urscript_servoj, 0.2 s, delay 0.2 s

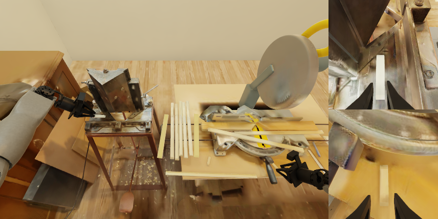R joints 4 -81 47 93 -61 -5 9, 389 -501 31, 49 27 -83, 48 -88 0, 29. L joints 32 49 -34 -57 14 -14 84, 606 412 159, 1 -74 -68, -100 -2 0, 17. Torso joints -193. Base. Head 0 56. Camera 163 63 823, 58 0 -81, 1 -100 1
servoj([0.0776, -1.4119, 0.8280, 1.6245, -1.0578, -0.0885, 0.1496]) # right
rq_move(172) # right
servoj([0.5543, 0.8533, -0.5893, -0.9882, 0.2429, -0.2437, 1.4701]) # left
rq_move(207) # left
set_torso([-0.193])
set_base([0.000, 0.000, 0.0000])
set_head([0.0000, 0.9734])

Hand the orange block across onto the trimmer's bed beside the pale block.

servoj([0.0719, -1.3838, 0.8284, 1.6004, -1.0405, -0.0897, 0.1541]) # right
rq_move(167) # right
rq_move(208) # left
set_base([0.000, 0.000, 0.0003])
